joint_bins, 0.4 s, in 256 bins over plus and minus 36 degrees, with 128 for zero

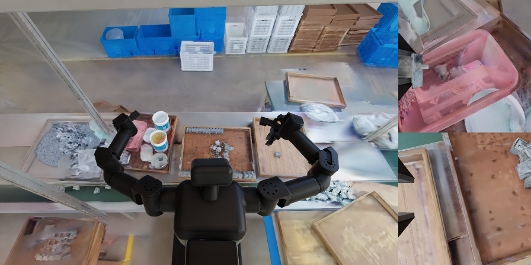R joints -78 -72 80 -96 -14 39 81, 443 -398 216, -7 22 -97, 95 -27 -13, 39. L joints -69 61 -69 -74 1 60 -52, 543 575 189, 28 29 -91, -58 -71 -41, 25. Camera -198 20 1274, 56 3 -83, 1 -100 -2

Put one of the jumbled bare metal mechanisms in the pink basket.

128 128 128 128 128 128 128 91 136 123 131 136 133 122 138 34
